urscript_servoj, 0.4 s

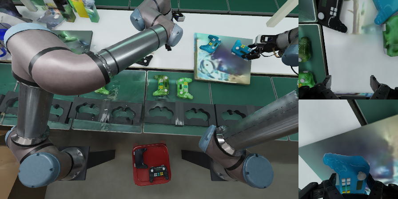R joints 51 -70 107 -134 -64 -91, 615 -580 120, 38 27 -89, -78 61 -15, 72. L joints 46 -43 58 -116 -103 51, 659 -125 132, -2 -30 -95, 100 -9 1, 88. Camera 85 0 757, 33 0 -94, 0 -100 0
servoj([0.8854, -1.2293, 1.8608, -2.3391, -1.1185, -1.5912]) # right
rq_move(44) # right
servoj([0.8083, -0.7556, 1.0075, -2.0202, -1.7981, 0.8909]) # left
rq_move(0) # left

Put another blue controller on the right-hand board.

rq_move(162) # right
servoj([0.9790, -0.5414, 0.6994, -1.9473, -1.8312, 0.8505]) # left
rq_move(1) # left
